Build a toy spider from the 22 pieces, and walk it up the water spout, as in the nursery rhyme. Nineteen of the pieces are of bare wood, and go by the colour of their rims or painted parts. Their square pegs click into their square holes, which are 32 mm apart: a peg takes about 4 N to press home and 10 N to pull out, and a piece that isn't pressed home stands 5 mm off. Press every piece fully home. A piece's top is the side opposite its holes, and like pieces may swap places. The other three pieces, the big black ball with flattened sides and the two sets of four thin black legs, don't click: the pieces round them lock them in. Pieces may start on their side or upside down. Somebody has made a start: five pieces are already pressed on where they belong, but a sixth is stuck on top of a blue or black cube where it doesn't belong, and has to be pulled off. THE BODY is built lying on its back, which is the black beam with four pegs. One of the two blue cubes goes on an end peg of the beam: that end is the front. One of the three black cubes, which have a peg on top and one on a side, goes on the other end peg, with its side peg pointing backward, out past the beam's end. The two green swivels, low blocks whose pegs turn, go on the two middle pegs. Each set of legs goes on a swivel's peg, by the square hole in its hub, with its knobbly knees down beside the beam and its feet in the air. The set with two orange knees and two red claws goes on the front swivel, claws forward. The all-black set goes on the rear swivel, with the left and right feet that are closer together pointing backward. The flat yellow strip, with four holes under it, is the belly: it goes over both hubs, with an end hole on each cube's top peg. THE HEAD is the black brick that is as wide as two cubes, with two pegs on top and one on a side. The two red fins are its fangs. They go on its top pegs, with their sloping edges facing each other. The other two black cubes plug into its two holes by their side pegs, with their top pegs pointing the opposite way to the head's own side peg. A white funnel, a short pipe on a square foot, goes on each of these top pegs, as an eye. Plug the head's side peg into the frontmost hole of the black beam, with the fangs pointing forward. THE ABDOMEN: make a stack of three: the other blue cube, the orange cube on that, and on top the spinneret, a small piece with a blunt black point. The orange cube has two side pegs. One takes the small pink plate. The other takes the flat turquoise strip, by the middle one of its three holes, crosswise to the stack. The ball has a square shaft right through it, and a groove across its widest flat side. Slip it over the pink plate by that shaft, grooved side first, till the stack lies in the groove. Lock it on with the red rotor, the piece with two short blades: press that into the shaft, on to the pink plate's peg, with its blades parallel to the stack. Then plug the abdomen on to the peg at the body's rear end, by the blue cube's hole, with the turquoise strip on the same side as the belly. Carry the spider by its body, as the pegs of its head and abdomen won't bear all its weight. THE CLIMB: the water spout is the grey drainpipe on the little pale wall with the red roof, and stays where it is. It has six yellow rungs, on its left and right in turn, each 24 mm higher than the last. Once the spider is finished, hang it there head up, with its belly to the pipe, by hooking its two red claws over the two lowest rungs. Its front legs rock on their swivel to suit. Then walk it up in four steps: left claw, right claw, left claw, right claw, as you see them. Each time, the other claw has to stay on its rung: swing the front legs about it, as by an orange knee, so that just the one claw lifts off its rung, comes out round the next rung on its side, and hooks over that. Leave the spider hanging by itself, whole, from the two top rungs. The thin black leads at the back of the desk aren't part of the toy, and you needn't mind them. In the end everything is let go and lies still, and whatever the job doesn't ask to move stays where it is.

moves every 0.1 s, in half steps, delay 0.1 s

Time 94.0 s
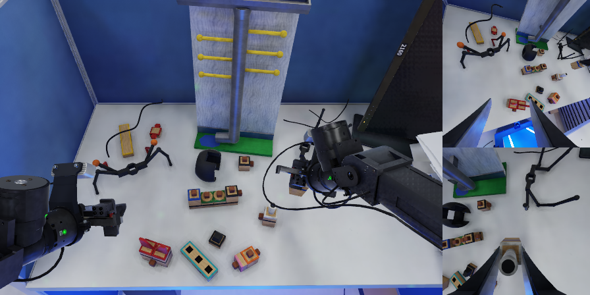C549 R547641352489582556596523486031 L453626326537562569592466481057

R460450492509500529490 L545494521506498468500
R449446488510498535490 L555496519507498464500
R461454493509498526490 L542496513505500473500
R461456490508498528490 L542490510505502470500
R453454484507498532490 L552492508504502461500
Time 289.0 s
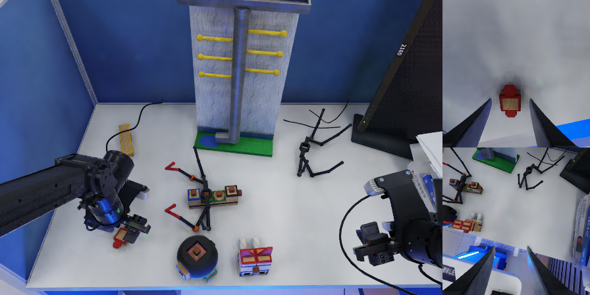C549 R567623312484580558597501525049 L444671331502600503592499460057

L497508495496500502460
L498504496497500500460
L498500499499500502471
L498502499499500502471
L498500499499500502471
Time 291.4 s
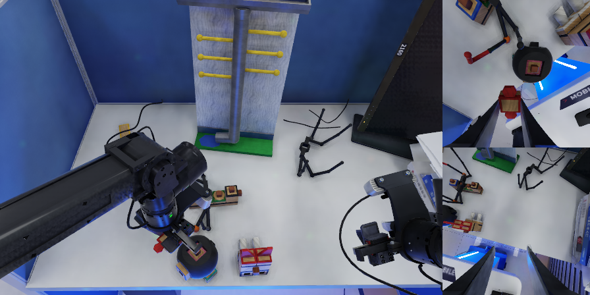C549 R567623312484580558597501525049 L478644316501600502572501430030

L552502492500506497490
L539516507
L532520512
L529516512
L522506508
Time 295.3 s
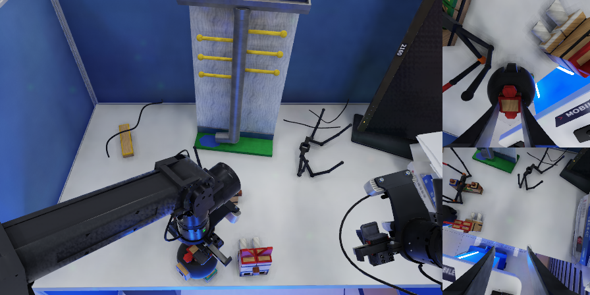C549 R567623312484580558597501525049 L490656316502600501569500427030

L492526493495502506490
L492526493495502506490
L492524493495500506490
L492524493495500506490
L492524493495500506490
L495518496496502505490
L496512499497502503490
L499506502499500502490
L502502501500500500490
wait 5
R499486526496506502489 L500502503500502500518
R499472550490512502489 L499502502500502500518
R501472567489518504494 L500486500500500500517
R501480567487520502500 L495470503503500503505
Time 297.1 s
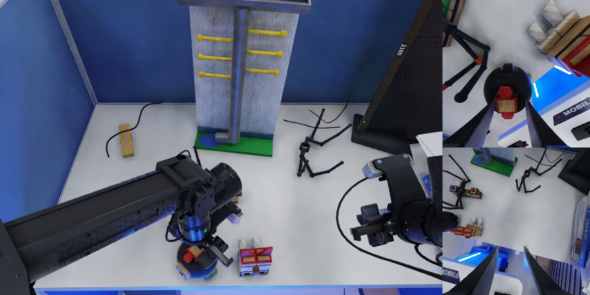C549 R567619319485582556598503521040 L491656315503600500568498427046

R501484554489518504500 L495464503
R500490555490518502500 L482454503504496498500
R499494562489518501500 L470446504504494495500
R499498560489516501500 L468444507505494494500
R498502557490516502500 L457448507508490491500
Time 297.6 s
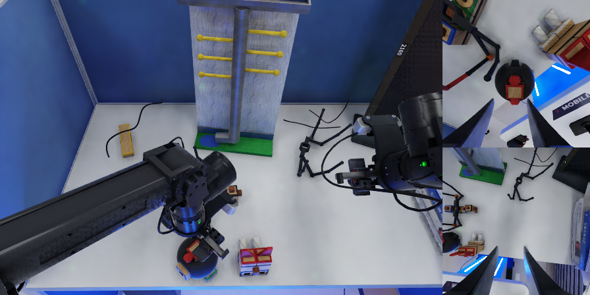C549 R566616336491586550600506508039 L488648317504600503570499429050

R499506560490518502500 L445448508510488488500
R497510561490518499500 L441448510512486486500
R496516563490518499500 L440452509513486488500
R496520563490518499500 L438456502513486488500
R497524561490518499500 L440456499513488488500
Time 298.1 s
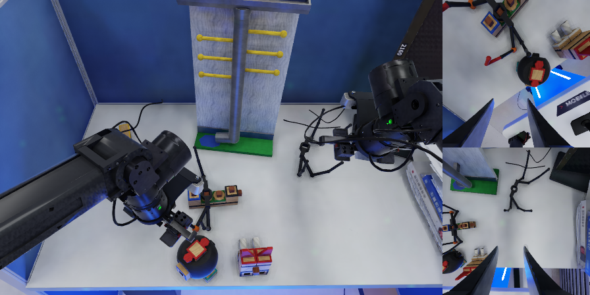C549 R564619354496590544599508493039 L472637320512598514579499439050

R497530558490518499500 L439458497516486487500
R494534559491518498500 L439462495516486487500
R494536559491518498500 L438462492517486486500
R495542554491516498500 L441466489519486487500
R495546551491516498500 L442470484519484490500
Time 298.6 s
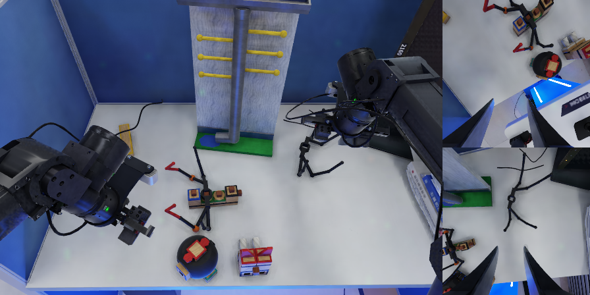C549 R563627368501592539598507481039 L458630319517595526586499449050

R495548551491518498500 L443472483519484490500
R499528528494512498500 L467480490514492493500
R500532524495512496500 L468482488512492495500
R498540533495514496500 L459484483517488493500
R495558543493516496500 L447480476519484493500
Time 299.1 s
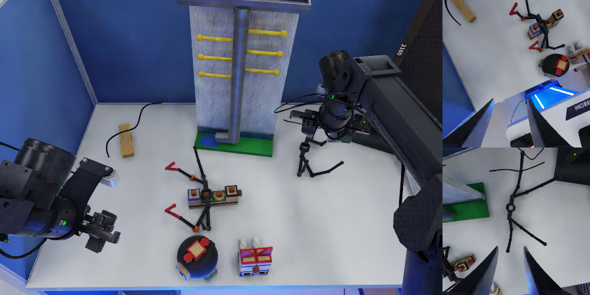C549 R561637379505594534596505471039 L446625315518590539591499459050

R496558536493514496500 L451482477521486494500
R498546527494514495500 L459488478520488496500
R499536520495512496500 L469490481520490496500
R500530513495510496500 L476490485517492496500
R502516504498506496500 L488490492510496498500
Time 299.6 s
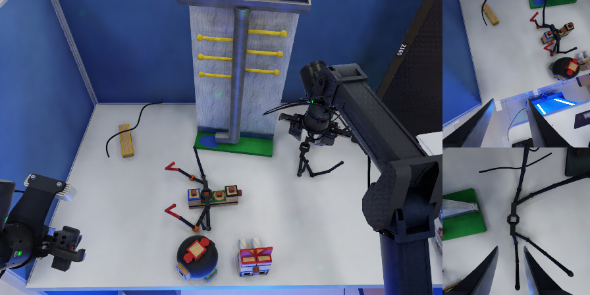C549 R559650387509595529593503462039 L435623309515583554596502471050

R504514501 L497492500
R505514504500502497500 L502496501
R505512507 L503494503
R505514504500504497500 L503494503
R505512504 L502494501
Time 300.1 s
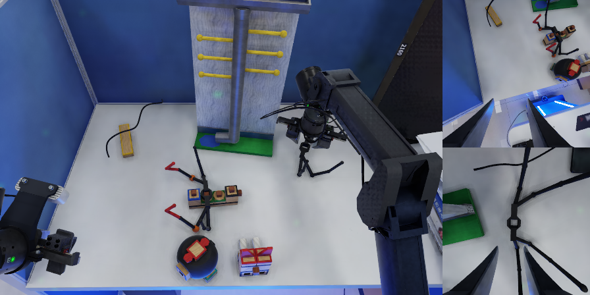C549 R559654389510596528592502461039 L434623309515582556596502472050

R505512504 L502494501
R506514502 L502496501
R506510502
R504506501
R506502500
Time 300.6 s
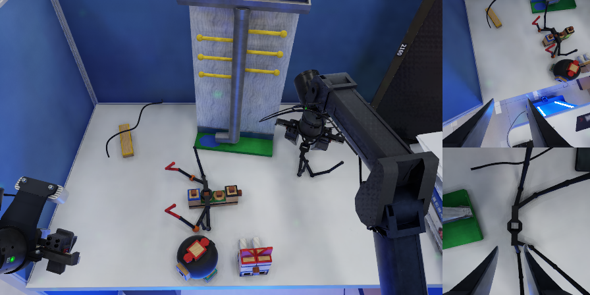C549 R559657390510596528592502460039 L434623309515581556596502472050

R507498498
R506498500
R504498498
R505498497
R504498498
hold
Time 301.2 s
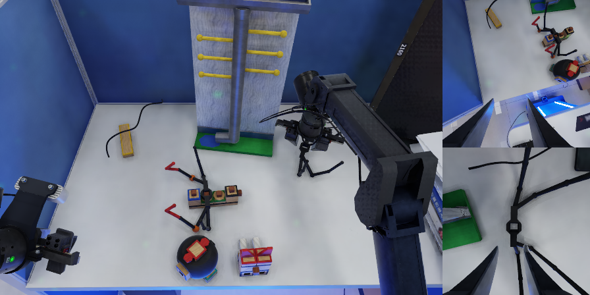C549 R559658390511595528592501460039 L434623309515581557596502472050

hold
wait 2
R502512501498502499500
R505524504
R503526505
R502526507
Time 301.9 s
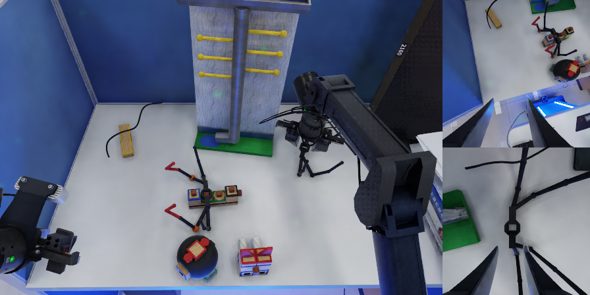C549 R560659390512595527591500459039 L434623309515581557596502472050

R502524507
R503524505
R503524505
R502518504
R502518504
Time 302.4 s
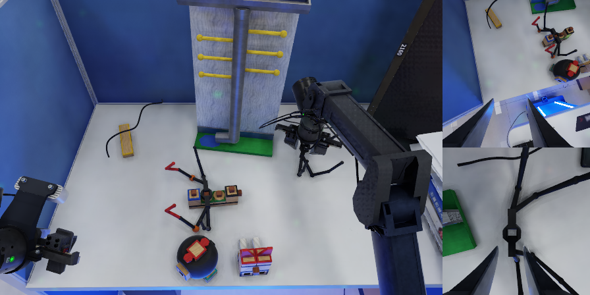C549 R560663391512595527591500458039 L434623309515581557596502472050

R502520504
R502522504
R500516503
R500510503
R499506502500500500461
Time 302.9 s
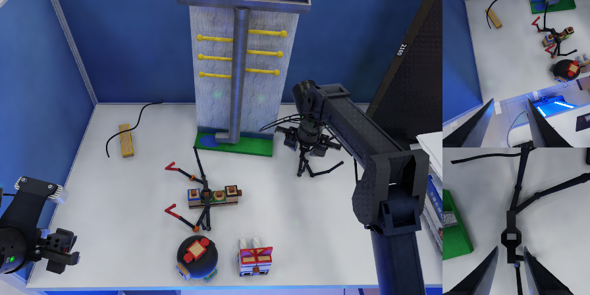C549 R561666391513595527591500458039 L434623309515581557596502472050

R499506502500500500461
R500506503500498500477
R502506501500498500489
R499506502500500500489
R499506502500500500489
R499504502
R500504500
R500504500
R499504502
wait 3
R500482500
R500460500
